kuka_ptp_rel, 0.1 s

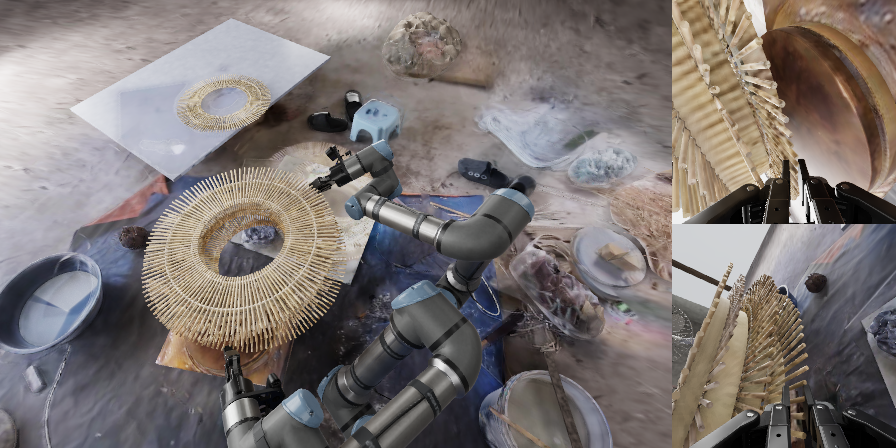R joints -102 -92 -111 -20 145 27, 562 -254 407, 58 72 -39, 12 -55 -83, 15. L joints -20 -53 -120 -115 26 222, 417 274 410, 80 -43 -42, -15 53 -84, 11. Camera 73 271 1284, 31 -46 -83, -83 -55 -1

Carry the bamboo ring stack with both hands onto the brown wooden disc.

R: PTP_REL {A1 0.72, A2 0.22, A3 -0.46, A4 0.87, A5 -0.42, A6 0.76}
R: GRIP(0.0)
L: PTP_REL {A1 1.22, A2 -0.23, A3 0.23, A4 -1.77, A5 0.12, A6 2.03}
L: GRIP(0.0)
